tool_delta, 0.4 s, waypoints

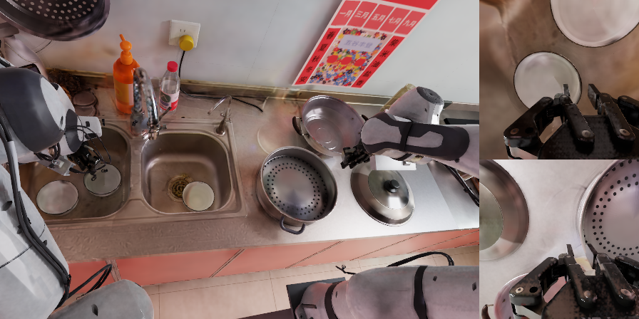R 574 735 491, 0 100 0, -99 0 -16, 26. L -242 974 480, 17 98 -8, -89 19 42, 34. Camera 1051, 23 83 51, 96 -27 0

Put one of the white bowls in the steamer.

R500500500500500500499 L500506521499501500466
